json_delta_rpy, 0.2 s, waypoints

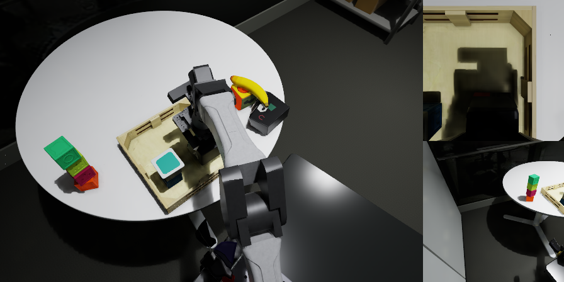R 436 -284 89, 34 -6 -94, -19 -98 0, 69. Camera 160 12 767, 33 -39 -86, -75 -66 1

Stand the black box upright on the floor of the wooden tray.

{"arm": {"position": {"x": -1.3, "y": 1.5, "z": -12.0}, "rotation": {"roll": 0.7, "pitch": 1.3, "yaw": 0.0}, "grip": 0.39}}
